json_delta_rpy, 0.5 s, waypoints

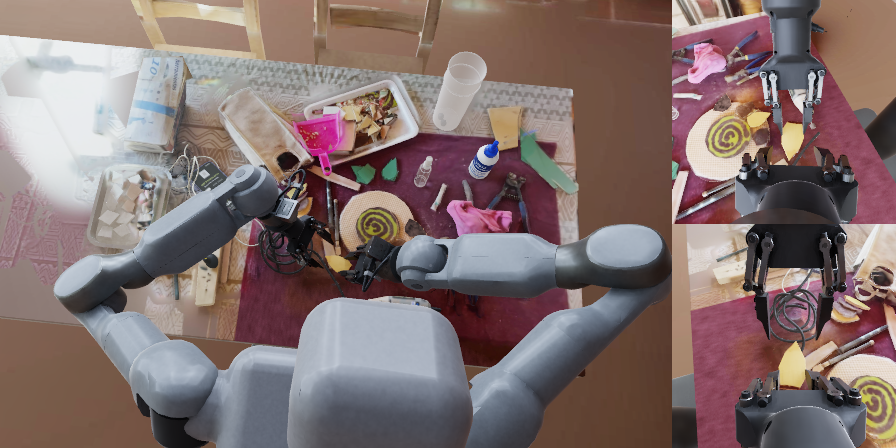R 331 -2 123, 13 48 -87, 96 -27 0, 38. L 345 43 157, -17 -55 -82, -95 30 0, 62. Camera 21 7 1380, 31 2 -95, 10 -99 2

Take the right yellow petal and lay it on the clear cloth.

{"right": {"position": {"x": -0.3, "y": 0.1, "z": 0.0}, "rotation": {"roll": 0.1, "pitch": 0.1, "yaw": 0.0}, "grip": 0.00}, "left": {"position": {"x": -7.4, "y": -25.1, "z": -35.9}, "rotation": {"roll": 0.3, "pitch": 0.0, "yaw": -1.1}, "grip": 0.64}}
